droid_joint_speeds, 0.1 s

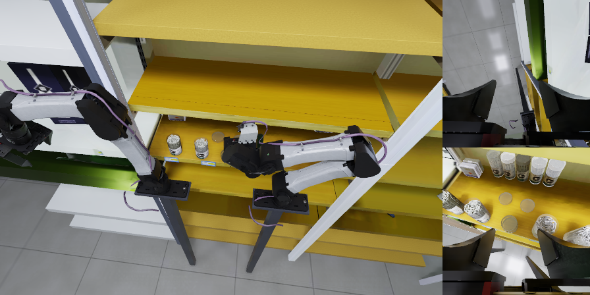R joints 91 45 25 -32 65 52, 137 -53 135, 90 28 -33, 29 -96 -5, 87. L joints 97 100 97 -59 13 13, -18 629 201, 16 48 -86, 98 -19 8, 87. Camera -421 -54 841, 61 8 -79, 12 -99 0

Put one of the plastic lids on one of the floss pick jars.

[0.05, 0.56, -0.32, 1.49, 0.24, -0.61, 0.00, -0.01, 0.01, 0.02, -0.02, 0.00, 0.02, 0.00]
